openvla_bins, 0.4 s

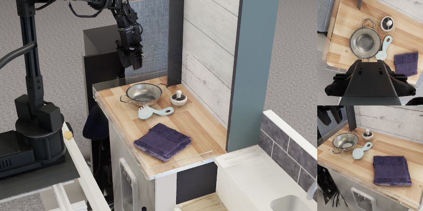R -69 -110 1256, 17 87 45, 68 23 -70, 33. Camera 716, 0 -84 -54

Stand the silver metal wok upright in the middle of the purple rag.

115 146 174 117 93 101 148
